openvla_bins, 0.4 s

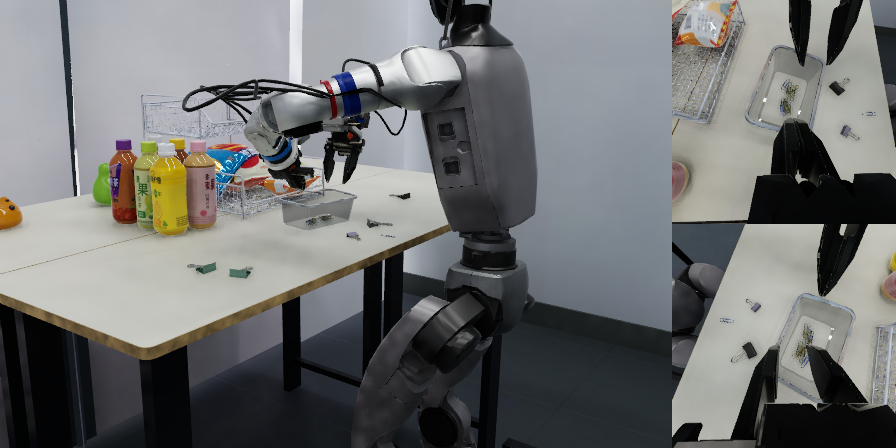R 1 -90 1389, -22 92 -33, -93 -9 36, 31. L -65 -70 1334, 33 54 77, 88 11 -46, 0. Camera 351, 0 -97 -25

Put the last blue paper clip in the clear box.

144 135 111 139 77 113 97 119 126 103 122 119 130 0
